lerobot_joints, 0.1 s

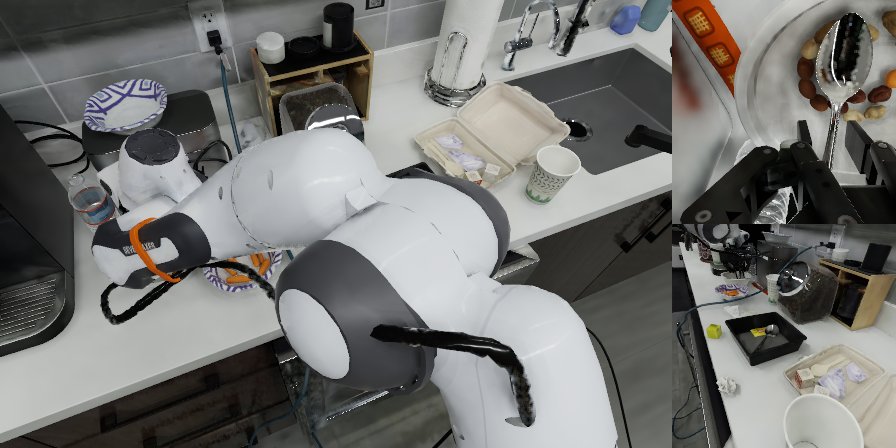R joints -18 39 24 -97 -7 155 -49, 770 66 45, 36 19 -91, -76 63 -17, 32. Camera 165 112 759, 43 -41 -80, -68 -73 0
{"j1.pos": -17.7, "j2.pos": 38.8, "j3.pos": 23.6, "j4.pos": -96.6, "j5.pos": -7.0, "j6.pos": 155.3, "j7.pos": -49.5, "grip.pos": 37}

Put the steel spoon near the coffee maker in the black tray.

{"j1.pos": -17.7, "j2.pos": 38.8, "j3.pos": 23.5, "j4.pos": -96.6, "j5.pos": -7.0, "j6.pos": 155.3, "j7.pos": -49.4, "grip.pos": 38}
